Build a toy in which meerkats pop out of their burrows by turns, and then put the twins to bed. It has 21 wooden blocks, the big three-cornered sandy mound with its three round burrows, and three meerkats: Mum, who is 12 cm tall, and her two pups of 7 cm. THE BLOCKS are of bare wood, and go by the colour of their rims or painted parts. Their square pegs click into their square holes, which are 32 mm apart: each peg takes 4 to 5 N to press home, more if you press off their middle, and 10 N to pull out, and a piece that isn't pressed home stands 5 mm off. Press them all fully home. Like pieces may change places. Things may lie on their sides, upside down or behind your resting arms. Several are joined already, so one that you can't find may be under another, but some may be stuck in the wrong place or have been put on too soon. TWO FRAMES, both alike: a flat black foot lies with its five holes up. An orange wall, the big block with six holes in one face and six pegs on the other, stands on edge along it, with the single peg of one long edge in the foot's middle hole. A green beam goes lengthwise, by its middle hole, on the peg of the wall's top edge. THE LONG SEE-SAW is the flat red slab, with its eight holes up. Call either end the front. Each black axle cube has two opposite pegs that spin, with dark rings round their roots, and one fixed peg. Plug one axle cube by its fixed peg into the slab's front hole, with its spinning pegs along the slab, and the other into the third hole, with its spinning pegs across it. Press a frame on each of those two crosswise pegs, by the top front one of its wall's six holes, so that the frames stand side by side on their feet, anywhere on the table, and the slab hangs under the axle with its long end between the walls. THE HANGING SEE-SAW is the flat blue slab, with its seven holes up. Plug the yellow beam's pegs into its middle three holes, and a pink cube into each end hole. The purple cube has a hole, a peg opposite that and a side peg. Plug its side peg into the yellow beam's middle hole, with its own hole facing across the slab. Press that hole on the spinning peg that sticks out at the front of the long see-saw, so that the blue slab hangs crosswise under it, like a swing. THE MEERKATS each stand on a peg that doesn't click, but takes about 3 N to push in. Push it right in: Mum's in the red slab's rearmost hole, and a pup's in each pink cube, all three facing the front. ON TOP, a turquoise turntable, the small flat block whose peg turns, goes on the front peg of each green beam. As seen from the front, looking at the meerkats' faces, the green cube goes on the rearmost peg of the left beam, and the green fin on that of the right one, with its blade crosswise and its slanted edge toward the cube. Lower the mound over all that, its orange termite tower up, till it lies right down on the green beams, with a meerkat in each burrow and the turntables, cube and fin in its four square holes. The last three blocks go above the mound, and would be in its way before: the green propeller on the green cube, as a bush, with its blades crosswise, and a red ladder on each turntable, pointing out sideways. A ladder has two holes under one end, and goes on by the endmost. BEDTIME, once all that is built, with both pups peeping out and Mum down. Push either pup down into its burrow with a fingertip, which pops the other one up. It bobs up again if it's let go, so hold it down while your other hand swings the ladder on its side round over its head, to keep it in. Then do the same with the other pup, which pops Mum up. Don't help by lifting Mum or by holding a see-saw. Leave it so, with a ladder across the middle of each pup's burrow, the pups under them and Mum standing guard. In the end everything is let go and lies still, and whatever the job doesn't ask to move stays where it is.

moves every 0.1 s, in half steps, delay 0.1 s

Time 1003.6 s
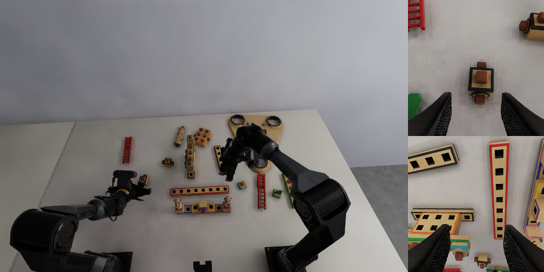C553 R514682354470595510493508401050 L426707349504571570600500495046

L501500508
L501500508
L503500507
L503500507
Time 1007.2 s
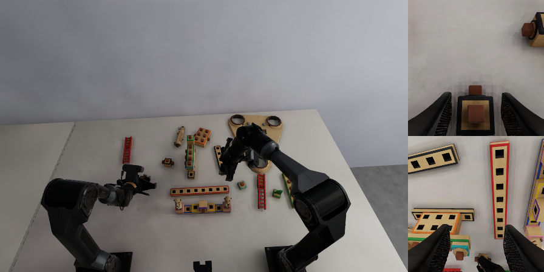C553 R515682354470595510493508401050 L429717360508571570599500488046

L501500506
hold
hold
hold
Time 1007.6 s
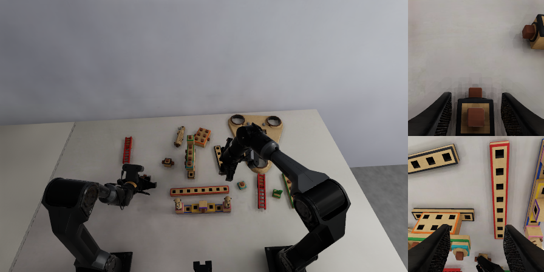C553 R515682354470595510493508401050 L429717361508571570599500489046

hold
L500498497
L497498493
L497498493
L497498493
L497500493
L497500493
L497500493
L497500493
L497500493
L499500494
L499500494
L499500494
L499500494
L499500494
L499498494
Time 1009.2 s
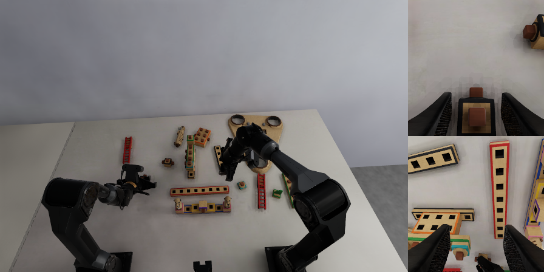C553 R515682354470595510493508401050 L429717361508571570599499489046

hold
hold
hold
hold
hold
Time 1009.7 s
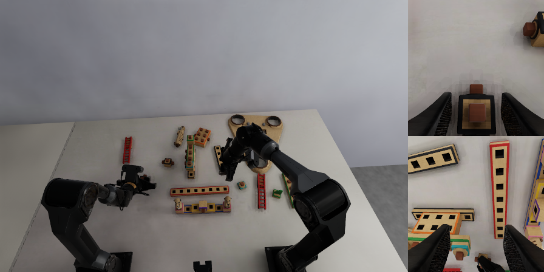C553 R515682354470595510493508401050 L429717360508571570599499489046

hold
hold
L500500500499500502460
L500500500499500502460
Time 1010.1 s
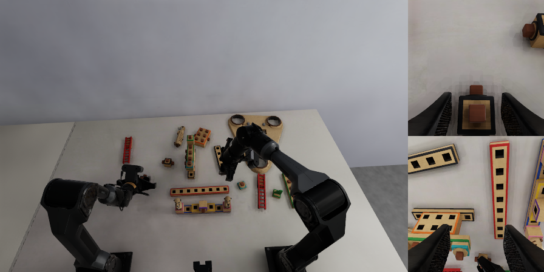C553 R515682354470595510493508401050 L429717360508571570599499489039

L500502500499500502470
L500504500497500500471
L500502500499500502471
L500502500499500502471
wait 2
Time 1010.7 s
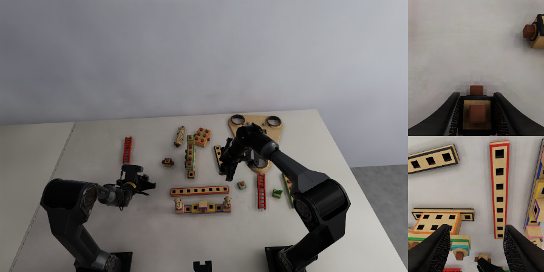C553 R515682354470595510493508401050 L429717360508571570599500489031

hold
hold
R494486495506492502500 L500494500
R487470491511484505500 L500486500
R478450482519474508500 L503472500
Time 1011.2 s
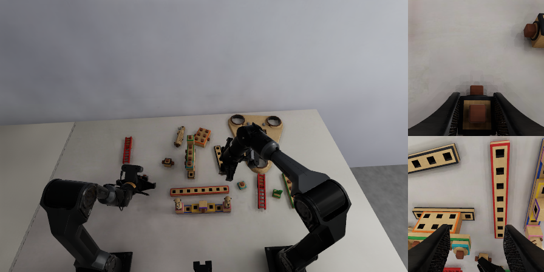C553 R515680354469594511494510401050 L429716360507571570599500489031

R472438477523466512500 L503460502
R466430468525462513500 L502452504500500497490
R464428464528460513500 L504448505
R465428460528460513500 L517452507504498491490
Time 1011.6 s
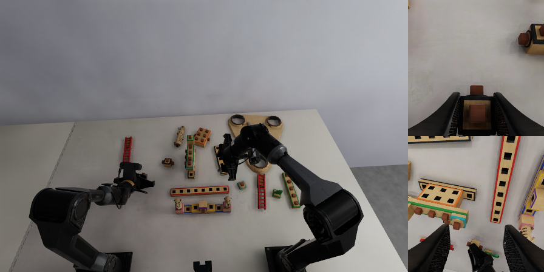C553 R512670351462591518509523403050 L429710359508571570599500489031

R468428459529460514500 L535458510509496484490
R469428458531460512500 L555452512515494472490
R471428455531460512500 L571442514518492464490
R473430451531460512500 L577430513522490456490
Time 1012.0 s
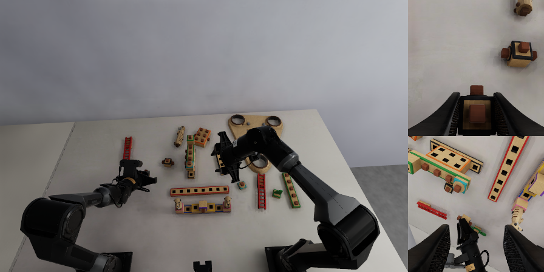C553 R508658344452584524527540412050 L435704360513568572599491491031

R476430451531460512500 L579428510523490455490
R477430449533460512500 L577426506519490452490
R481430447533462512500 L576428500518492451490
R482430446535462513500 L572428495515494449490
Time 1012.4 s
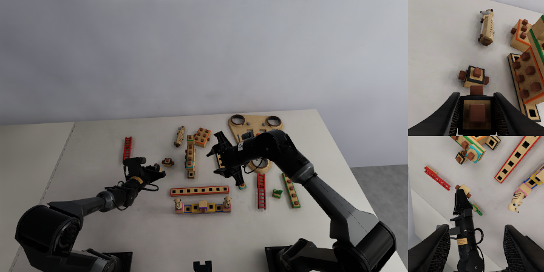C553 R505646336441576527541557428050 L448694361524556580595469494031

R484430444536464511500 L572428493515494449490
R488432442536464511500 L569428486511496447490
R490434441536464511500 L567428482510498448490
R493436441536466511500 L562430478507498449490
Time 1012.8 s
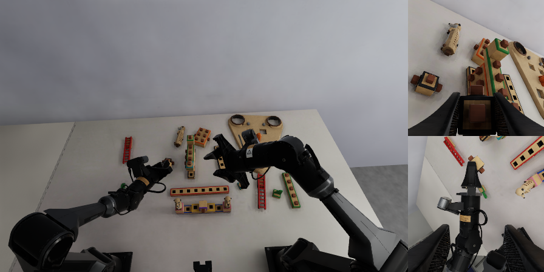C553 R504636328433568529548570447050 L458684359533544583585447494031

R494438439536466511500 L560432474506500447490
R496448448530472509500 L555432471505502449490
R497456456526476509500 L552432469503502448490
R495474472515484506500 L549434466500504448490
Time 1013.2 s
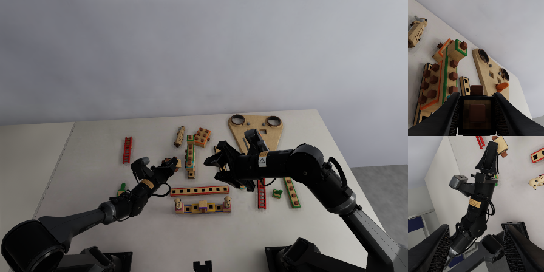C553 R504625318423557529551582472050 L470673354545529584564424492031

R493486485509490504500 L547436465500504448490
R493494493503494502500 L544436463497506449490
R492496494 L541436460497506449490
R494496495 L538436458495508449490
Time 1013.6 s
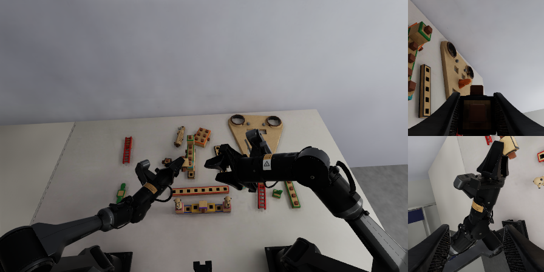C553 R505623316422555529551583478050 L478663348554517583540409492031

R494496495 L533438457495508449490
R492496497 L529440457493510451490
R492496497 L527440455493510451490
R492496497 L524440456491512451490
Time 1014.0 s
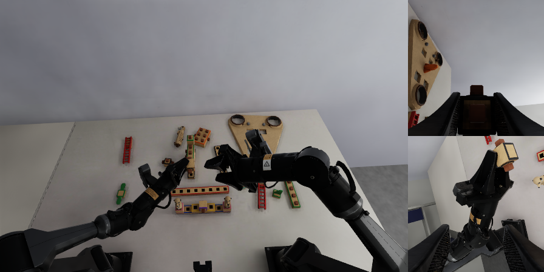C553 R505623316422555528551583478050 L484654341561505579514401495031

R492496497 L521442454491512451490
R492496497 L518442454488512452490
R492496497 L515444454488514452490
R492494497 L512446457487514453490
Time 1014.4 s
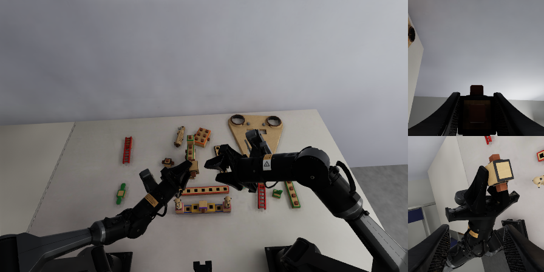C553 R505623316422555528551583478050 L489646333566493575488401502031

R494496498 L508450459489514457490
R496496499 L505462469492510467490
R496498502 L501468474493508473490
R496498502 L502472477493508475490
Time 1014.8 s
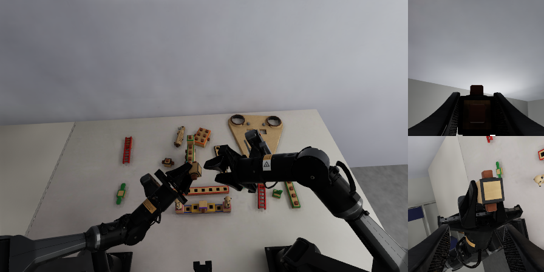C553 R504623315421555528551584479050 L491639327568484571467406511031

R496498502 L501472478494508478490
R496498502 L500476483496506482490
R496498502 L499480487498504486490
R496498502 L498482489498504486490
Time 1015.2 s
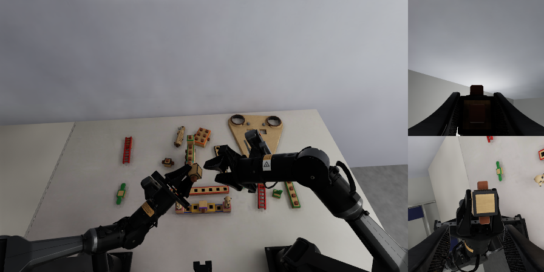C553 R504623315421555527551584479050 L491636324569480569459410516031

R496498502 L498482486498504486490
R496498502 L498480486496506485490
R498498503 L498482486498504486490
R498498503 L499486492498502489490
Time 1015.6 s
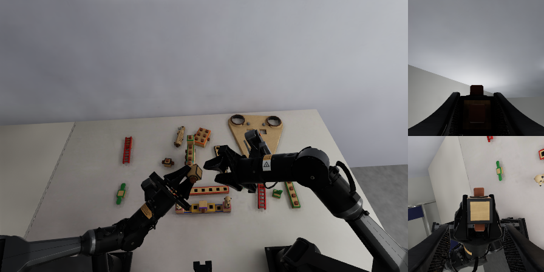C553 R504622315421555527551584479050 L491634322570478568453414520031

L498490496500502493490
R498498503 L498492499
L498494499
R498498503 L500494497
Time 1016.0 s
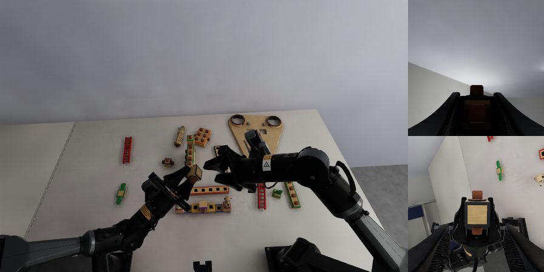C553 R504622315421555527551584479050 L491633321570477568451416522031

R498498503 L500494497
R498498503 L500494497
R498498503 L498494499
R499498504 L498492499
R499498504 L500492497
L500492497
L500492497
L498494499
R489508505 L498492499
R481514506497498500500 L498494499
R471524509 L500494497
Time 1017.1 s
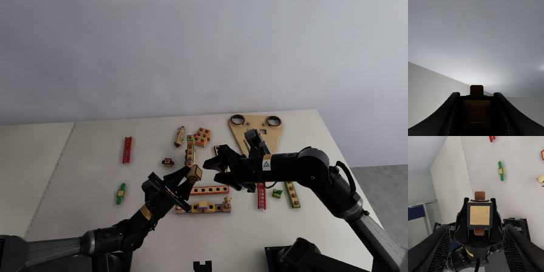C553 R503622315420553528550585480050 L491633321570477568450416522031

R470532511 L500494497
R471532509 L500496500
R481526506 L500496500
R485520507 L500496497
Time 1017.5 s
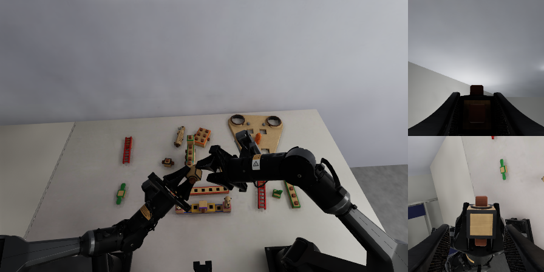C553 R499625317419553526549585480050 L491633321570476568450416522031

R488520506 L500496500
R487522508
R487522508 L500496500
R487522508 L500496500
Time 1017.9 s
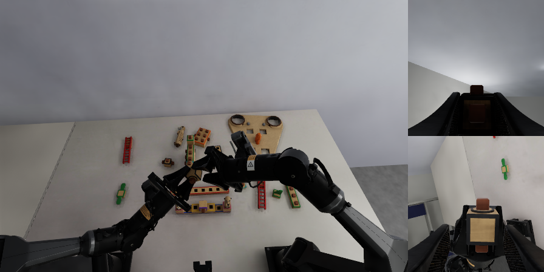C553 R496626317419553526549585480050 L491633321570476568450416522031

R488522506 L500496500
R493520507
R496518505
R500514503 L501496498
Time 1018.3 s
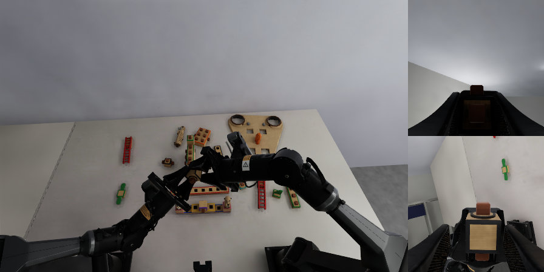C553 R494627318419553526549585480050 L491633321570476568450416521031

R502514501
R503514502
R502514501
R502514504
R502512504
R503512502
R502512501
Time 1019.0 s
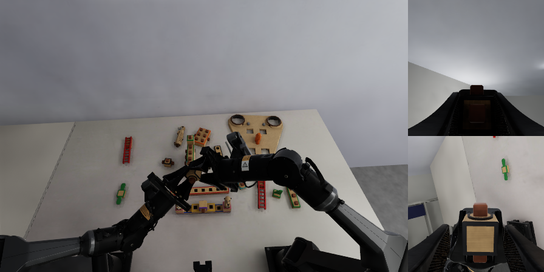C553 R494628318419553526549585480050 L491632321569475568450416521031

R503512502
R503512502
R503512502
R503512502
R503512502498502496460
R503512502498502496460
R502512501498502496465
R500510503497502498471
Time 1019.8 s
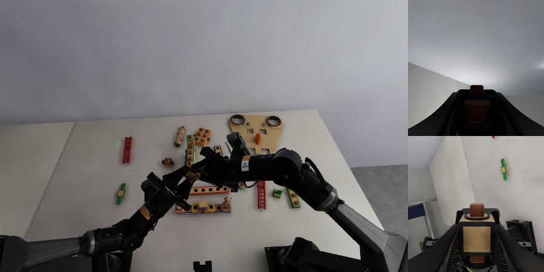C553 R494628318419553526549585480031 L491632321569475568449416520031

R502508501497502498471
R502508501497500498471
R502510501
R502510501
R502510501
R502510501
R502510501
R502510501
R502510501
R502508501
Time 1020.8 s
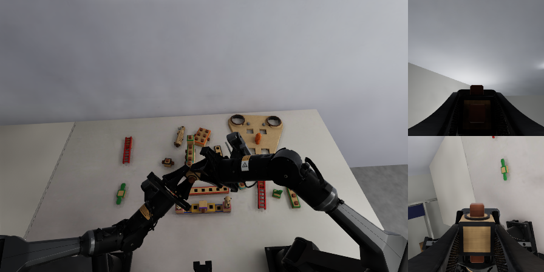C553 R494628318419553526549585480031 L491632321569475568449416520031

R500508500
R500508500
R500508500
R500508500
R500508500
R501508498
R501506498
R501506498
R501506498
R501506498
R501506498 L500500500502500501516
R500506500 L500500500502500501516
R500504500 L500500500502500501513
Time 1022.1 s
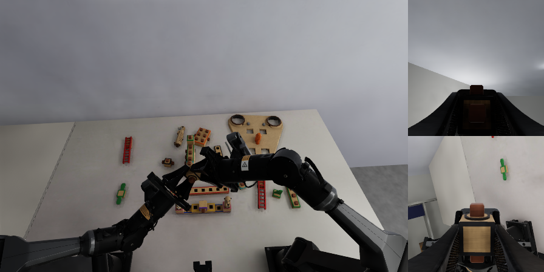C553 R494629318420554525550584479031 L491632321569475568450416520039

R501496498
R503490500 L496500502
R503488500 L496500502
R503488500 L496500502
R503488500 L496500502
R503488500 L496500502
R503488500
R503490500
R503490500
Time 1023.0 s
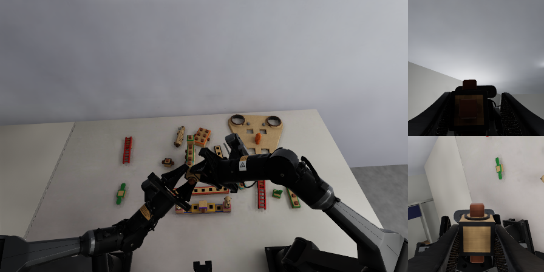C553 R494630318421556524551583477031 L491632321570475567451415520046

R501490498
R501490498 L490502493
R501490498 L483504486
R501490498 L471506475
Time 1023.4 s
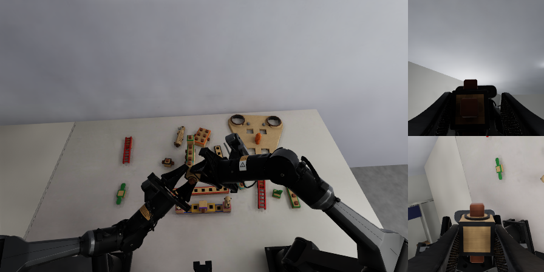C553 R494630318421556524551583477031 L491633321570475567451415520046

R501490498 L465508467
R501490498 L450496484501490498500
R501490498 L440484504498482499500
R501490498 L439468530498476499500
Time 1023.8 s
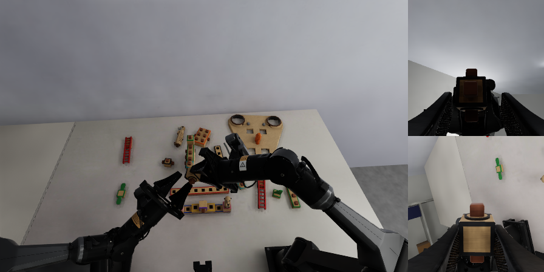C553 R494630318421556524551583477031 L485633317569475568450416520046

R501492498 L446464545497474500500
R499510509504500495490 L450454553499474502500
R496530519504502488490 L451446554500476500500
R495532521504502488490 L461454541500482500500
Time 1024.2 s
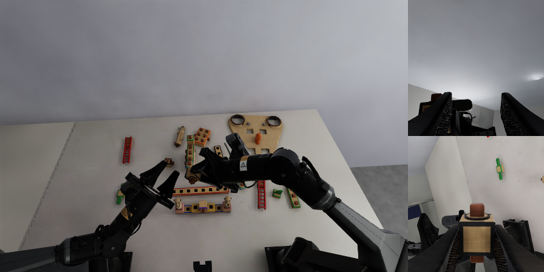C553 R494631319421556525552583478031 L476627324558476578448416513046

R491554530502500480490 L460454535500484500500
R489570536501500474490 L453448535502482501500
R489572536501500474490 L453448535503482500500
R493576537503498472490 L459452527503486500500
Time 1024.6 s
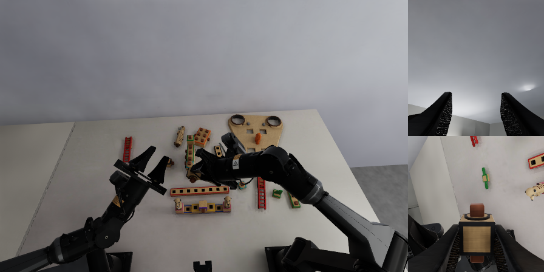C553 R494637323427563526559578479031 L470621330551476583447416508046

R496580536504498471490 L463458520503488500500
R497580535504498471490 L468464514503490500500
R500584534503496468490 L480474508502494501500
R500584534503496468490 L490484500
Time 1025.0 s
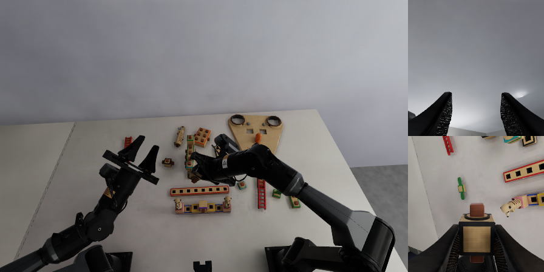C553 R494651329439575527573566481031 L463614334543474586446416502046

R501578530504496471490 L497490498
R503578530505494469490 L497492498
R506582529503492468490 L497490498
R506574526504494471490 L498490496
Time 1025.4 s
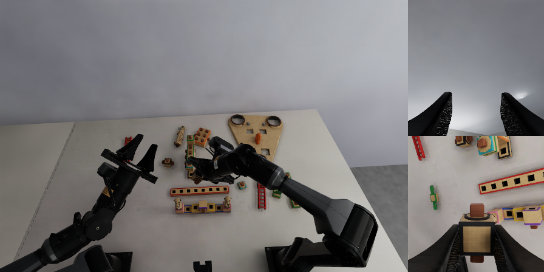C553 R495663334453584527584552483031 L463614335543475587447415502046

R510576524504492471490 L498490496
R512580524503490468490 L497490498
R512572521503492472490 L497490498
R514574522504490471490 L497490498
